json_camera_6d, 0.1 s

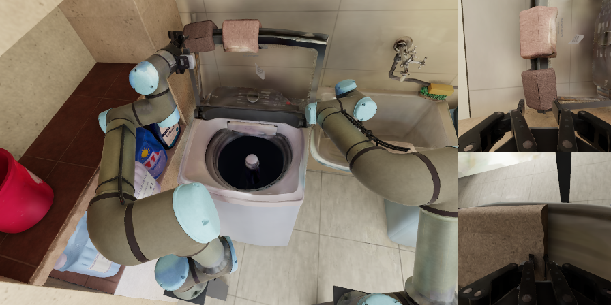R 565 -12 1083, 40 77 49, -88 18 43, 14. L -155 -384 882, 24 -62 75, 5 78 63, 50. Camera 1047, -13 -54 -83
{"right": {"position": [0.565, -0.012, 1.083], "rotation": [-0.245, 0.610, -0.754, -0.883, 0.181, 0.433], "gripper": 0.014}, "left": {"position": [-0.155, -0.384, 0.882], "rotation": [0.969, 0.111, -0.219, 0.054, 0.775, 0.629], "gripper": 0.050}}

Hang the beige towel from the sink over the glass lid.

{"right": {"position": [0.564, -0.014, 1.082], "rotation": [-0.244, 0.611, -0.753, -0.883, 0.180, 0.433], "gripper": 0.000}, "left": {"position": [-0.155, -0.384, 0.882], "rotation": [0.969, 0.111, -0.219, 0.054, 0.775, 0.630], "gripper": 0.051}}
